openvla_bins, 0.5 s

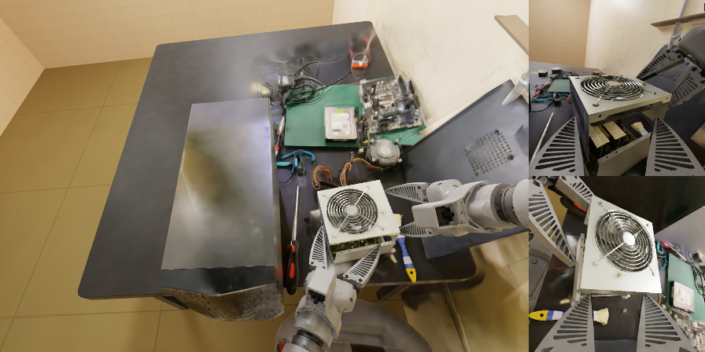R 303 80 652, -28 15 95, -18 -98 10, 82. L 198 148 655, 48 -61 63, 86 20 -47, 120. Camera 768, -10 -55 -83

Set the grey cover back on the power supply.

127 127 131 128 129 121 173 130 130 128 129 133 129 255
